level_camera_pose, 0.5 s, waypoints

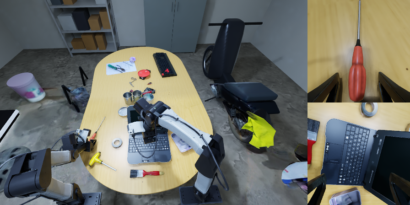R -50 659 372, -27 95 14, -27 -21 94, 98. L -421 849 424, 13 67 73, 99 0 -17, 59. Camera 873, 0 75 67, 100 0 0
R488665343473595514473479594098 L395712356513567573599500483059

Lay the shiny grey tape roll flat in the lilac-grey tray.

R453684347458590507500492600098 L392686352509572569599498489098
